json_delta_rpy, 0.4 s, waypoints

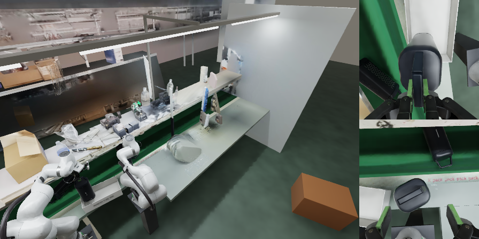R 238 -369 397, 49 -1 -87, -2 -100 0, 91. L 280 68 354, 9 1 -100, -98 20 -9, 17. Camera -933 38 1635, 58 -55 -60, -69 -72 0

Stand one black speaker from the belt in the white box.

{"left": {"position": {"x": 6.0, "y": 6.4, "z": -26.1}, "rotation": {"roll": 0.1, "pitch": -1.9, "yaw": -0.6}, "grip": 0.00}}
